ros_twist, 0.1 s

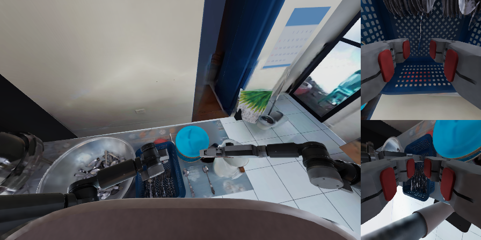R 358 -120 314, 25 73 -63, 20 -68 -71, 25. L 404 150 72, 22 3 -97, -19 98 -1, 48. Base. Head 0 50. Camera 78 0 943, 63 0 -77, 0 -100 0

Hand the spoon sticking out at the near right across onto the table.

right_twist: {linear: {x: 0.000, y: 0.000, z: 0.000}, angular: {x: 0.00, y: 0.00, z: 0.00}}
right_gripper: {position: 0.032}
left_twist: {linear: {x: -0.011, y: 0.019, z: -0.018}, angular: {x: 0.03, y: -0.02, z: -0.01}}
left_gripper: {position: 0.044}
cmd_vel: {linear: {x: 0.000, y: 0.000}, angular: {z: 0.00}}
head: {pan: 0.00, tilt: 0.00}
